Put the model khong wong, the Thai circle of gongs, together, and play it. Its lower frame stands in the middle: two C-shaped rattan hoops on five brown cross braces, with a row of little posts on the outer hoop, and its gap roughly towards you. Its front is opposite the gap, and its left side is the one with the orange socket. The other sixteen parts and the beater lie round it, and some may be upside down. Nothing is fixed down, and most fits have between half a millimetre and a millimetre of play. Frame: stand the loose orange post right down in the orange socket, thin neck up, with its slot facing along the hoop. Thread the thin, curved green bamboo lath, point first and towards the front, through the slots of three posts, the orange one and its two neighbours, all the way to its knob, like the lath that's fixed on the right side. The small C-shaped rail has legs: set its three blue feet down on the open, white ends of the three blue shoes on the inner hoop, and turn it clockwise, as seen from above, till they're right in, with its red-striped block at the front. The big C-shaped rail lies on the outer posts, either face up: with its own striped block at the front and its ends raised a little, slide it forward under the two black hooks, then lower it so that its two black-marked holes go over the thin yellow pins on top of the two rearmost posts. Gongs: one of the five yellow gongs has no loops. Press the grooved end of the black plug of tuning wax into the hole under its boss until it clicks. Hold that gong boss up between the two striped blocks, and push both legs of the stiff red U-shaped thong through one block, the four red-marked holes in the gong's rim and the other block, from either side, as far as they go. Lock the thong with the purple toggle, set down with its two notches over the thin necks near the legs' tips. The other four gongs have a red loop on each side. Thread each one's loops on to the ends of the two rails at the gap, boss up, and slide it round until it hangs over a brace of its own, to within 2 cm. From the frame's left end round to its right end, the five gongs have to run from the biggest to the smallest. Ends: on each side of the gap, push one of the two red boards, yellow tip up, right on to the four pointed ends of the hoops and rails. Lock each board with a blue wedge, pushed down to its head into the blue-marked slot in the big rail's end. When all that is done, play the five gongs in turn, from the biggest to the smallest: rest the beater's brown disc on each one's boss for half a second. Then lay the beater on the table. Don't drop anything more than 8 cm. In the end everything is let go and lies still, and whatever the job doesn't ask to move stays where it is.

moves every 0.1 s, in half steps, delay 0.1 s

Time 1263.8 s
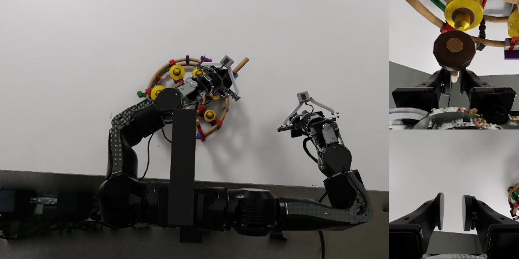C581 R577856319492589546402501481025e597797248 L530861353558568546429514569013e454823303

L503452518506498494490
L501448518506498496490
L499444518508496496490
L501442518508498494490
L501444516506498496490
